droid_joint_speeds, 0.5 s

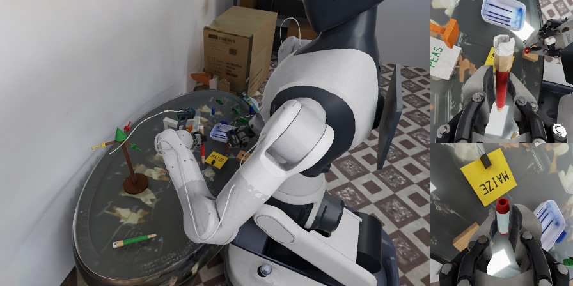R joints -25 -38 -37 -127 -62 46 45, 301 -117 101, 61 24 -75, 74 -51 43, 14. L joints 65 -57 -45 -97 28 -33 -49, 379 10 215, 6 -81 -58, -92 -27 29, 15. Camera -47 700 958, 34 -64 -69, -89 -47 0

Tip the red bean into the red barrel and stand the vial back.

[-0.03, 0.05, -0.06, -0.01, -0.94, -0.06, 0.22, 1.00, 0.00, 0.00, 0.00, 0.00, 0.00, 0.00, 0.00, 1.00]
